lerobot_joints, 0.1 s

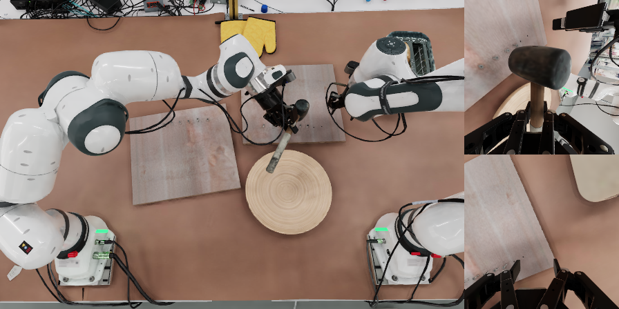R joints 21 -3 -1 -151 1 149 42, 401 -372 103, -1 0 -100, -37 -93 0, 66. L joints -40 49 -17 -79 -48 123 8, 324 -179 147, -55 -58 -61, -25 -58 78, 26. Camera -97 -4 1034, 36 3 -93, -1 -100 -3
{"right_j1.pos": 20.8, "right_j2.pos": -2.5, "right_j3.pos": -0.7, "right_j4.pos": -150.9, "right_j5.pos": 1.0, "right_j6.pos": 149.0, "right_j7.pos": 41.6, "right_grip.pos": 74, "left_j1.pos": -40.1, "left_j2.pos": 48.8, "left_j3.pos": -17.4, "left_j4.pos": -78.9, "left_j5.pos": -47.6, "left_j6.pos": 122.7, "left_j7.pos": 8.4, "left_grip.pos": 29}

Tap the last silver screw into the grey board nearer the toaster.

{"right_j1.pos": 21.1, "right_j2.pos": -4.1, "right_j3.pos": -1.1, "right_j4.pos": -151.6, "right_j5.pos": 0.3, "right_j6.pos": 148.4, "right_j7.pos": 42.5, "right_grip.pos": 74, "left_j1.pos": -45.2, "left_j2.pos": 60.6, "left_j3.pos": -16.8, "left_j4.pos": -63.8, "left_j5.pos": -46.5, "left_j6.pos": 123.9, "left_j7.pos": 4.1, "left_grip.pos": 0}
